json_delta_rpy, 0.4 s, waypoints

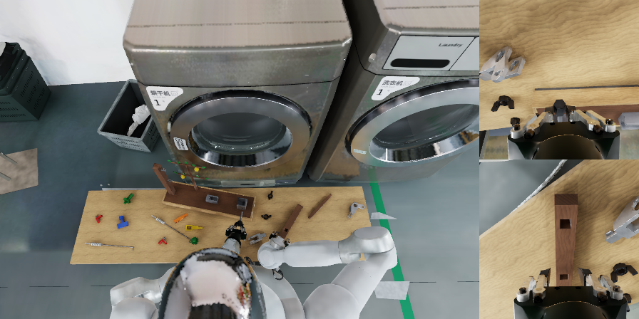R 340 -222 161, 42 -28 -86, 57 82 0, 43. L 404 -25 175, 69 -17 -71, 23 97 -1, 17. Camera 41 -41 1491, 47 1 -88, -3 -100 -2

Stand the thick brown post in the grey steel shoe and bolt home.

{"right": {"position": {"x": 17.8, "y": -11.8, "z": -32.1}, "rotation": {"roll": -0.1, "pitch": -0.1, "yaw": -0.2}, "grip": 0.46}, "left": {"position": {"x": 0.0, "y": 0.1, "z": 0.0}, "rotation": {"roll": 0.1, "pitch": 0.1, "yaw": 0.0}, "grip": 0.00}}
